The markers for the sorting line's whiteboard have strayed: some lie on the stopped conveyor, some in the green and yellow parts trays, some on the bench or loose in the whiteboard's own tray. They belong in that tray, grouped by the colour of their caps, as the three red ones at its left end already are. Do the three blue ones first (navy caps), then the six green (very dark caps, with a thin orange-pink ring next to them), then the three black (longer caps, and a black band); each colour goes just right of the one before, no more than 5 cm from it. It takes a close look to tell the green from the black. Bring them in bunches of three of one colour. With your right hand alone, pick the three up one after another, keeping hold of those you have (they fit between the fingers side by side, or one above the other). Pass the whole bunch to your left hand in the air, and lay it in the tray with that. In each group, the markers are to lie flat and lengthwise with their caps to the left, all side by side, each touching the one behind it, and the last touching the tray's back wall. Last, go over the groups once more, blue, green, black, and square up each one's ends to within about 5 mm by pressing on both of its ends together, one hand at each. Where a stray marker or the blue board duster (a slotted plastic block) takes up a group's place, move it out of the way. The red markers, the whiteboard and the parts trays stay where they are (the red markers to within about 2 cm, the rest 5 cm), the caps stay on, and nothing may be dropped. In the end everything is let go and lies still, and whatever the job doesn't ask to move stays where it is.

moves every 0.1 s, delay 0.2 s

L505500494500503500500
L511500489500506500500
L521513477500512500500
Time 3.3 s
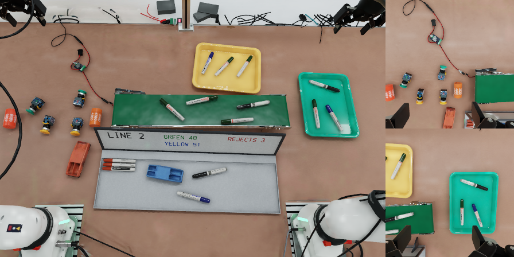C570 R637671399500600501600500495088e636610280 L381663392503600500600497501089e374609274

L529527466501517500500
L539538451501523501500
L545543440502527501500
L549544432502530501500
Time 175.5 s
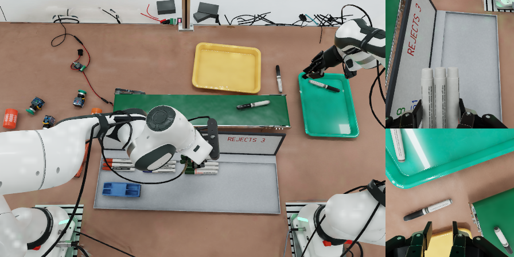C570 R635739402464593501465487407033e644620297 L519725302531595500504498400052e401611261

R568541513498499479500 L513567466502504519490
R559541513498499481500 L512561479502503514490
R545541511499499485500 L510545492502502509490
R535541509499499488500 L507531499502501507490
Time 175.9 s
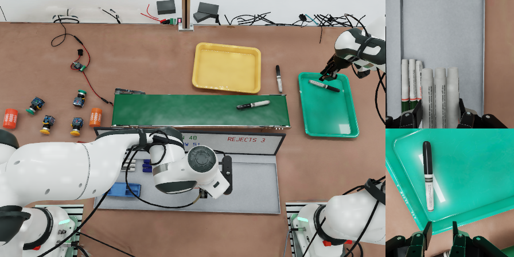C570 R658748405488599501462496408033e645624302 L520746283507600498498499400052e415618263

R519532507498499493500 L504514504503500505490
R509522504498499496500 L503502506503500503490
R503513504498498498500 L502496506503500502490
R501509503 L501495505503500501490
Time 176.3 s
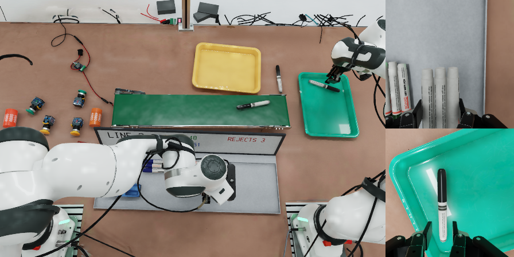C570 R669757407498600501461500408033e646628307 L522757280501600497497497400052e423625266

R500508501 L500496504503500502490
R500509500 L499497504503500502490
R500509499 L500497503503500501490
R500508500 L501498502
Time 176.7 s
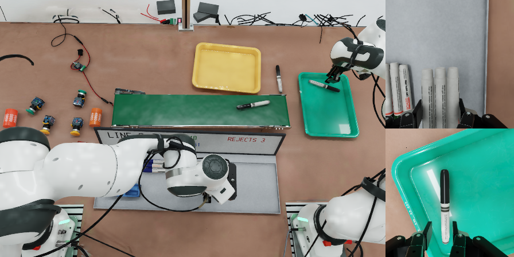C570 R669758408499600501462501408033e646629308 L522757281501600498497498400052e423625266

R500504500
hold
hold
R500498498
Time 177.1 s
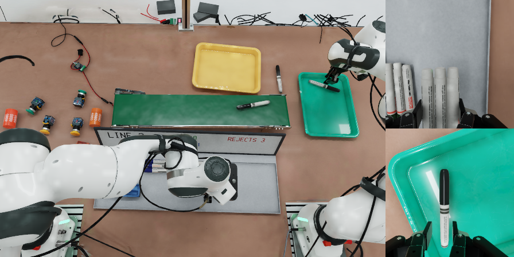C570 R669760408500600500463500407033e645631309 L523756281500600500497500400052e423625266

R500498498
R500498498
R499498498
R499499498
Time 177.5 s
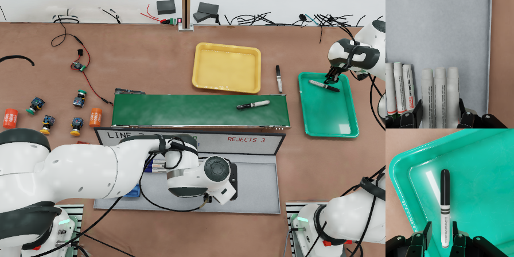C570 R669760408500600500463500407033e645631310 L522756282500600500497500400052e423625266

R499499498
R500499498
R500499498
R500499498 L499512503
R500499498 L499525506
R500499498 L499536507
R500499498 L501545506
R500499498 L502543504
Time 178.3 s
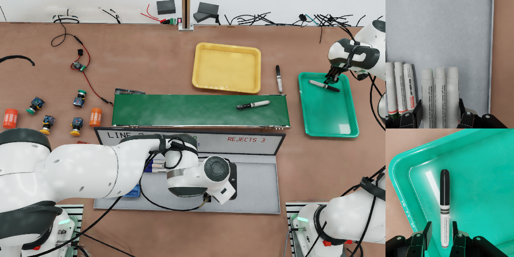C570 R669760408500600500463500407033e645631310 L522758282499600500497500400052e424626266

R500499498 L504537502
R500499498 L505527501
R499499498 L506518501
R499499498 L507511501
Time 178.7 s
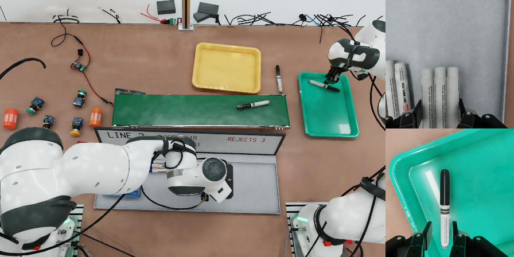C570 R669760408500600500463500407033e645631310 L520769284498600500497500400052e428630268

R499499499 L508507501
R499499498 L508506501
R499499498 L508506501
L507506501500500499514
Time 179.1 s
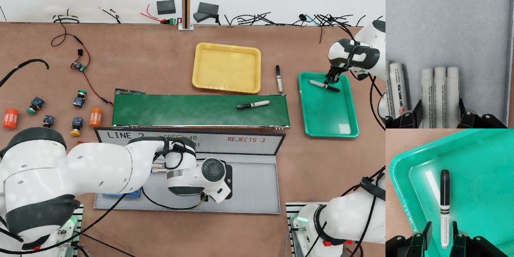C570 R669760408500600500463500407033e645631310 L520771284498600500497500400052e429632269

L507507501500500499507
L506507500500500499507
L505506500
L502504500
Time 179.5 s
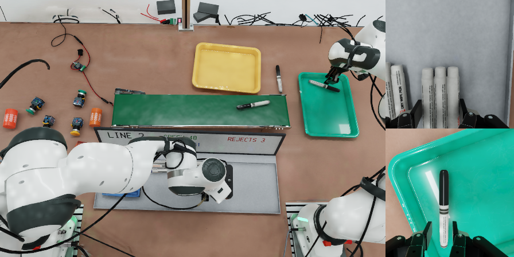C570 R669760408500600499463500407033e645631309 L521771284499600500497500400058e429632269

hold
hold
hold
hold
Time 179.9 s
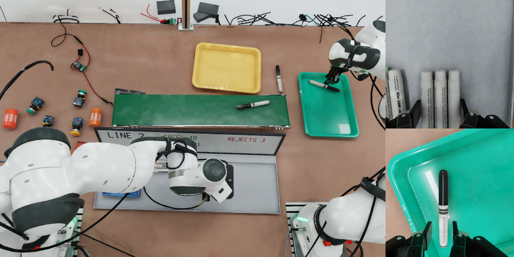C570 R669760408500600499463499407033e645630309 L522773284500600500497500400058e430633269

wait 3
L499488500
L499478500
L498472499
L496469499
L489476482499500501460
L483485465498500501460
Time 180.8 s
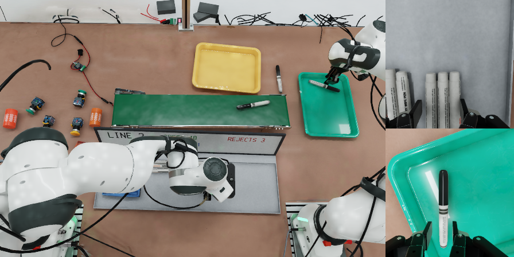C570 R669760408500600499463499407033e645630309 L524769285501600501497501400058e429632269

L478493455498500502460
L475498453498500502460
L479501467499500501475
L484502481499500500482
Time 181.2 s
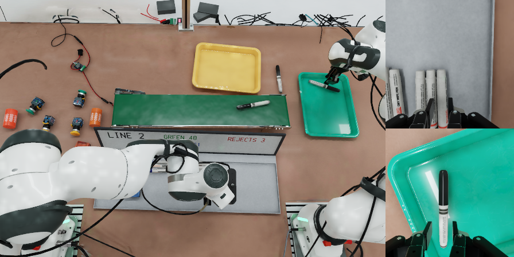C570 R669760408500600499463499407033e645630309 L523765277500600501497501400021e427629266

L487512493499500500494
L489522500
L491520501
L493516500
